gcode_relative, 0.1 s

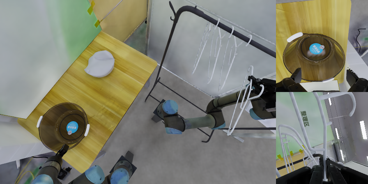R -206 -544 622, 94 8 32, -29 -27 92, 6. L 375 357 402, 44 -1 -90, 2 100 0, 88. Camera 85 -6 1239, 17 -23 -96, -80 -61 0

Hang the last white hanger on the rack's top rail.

T1 G91 G1 X0.2 Y-28.4 Z-20.7 A1.5 B-1.9 C-0.3 S0.0
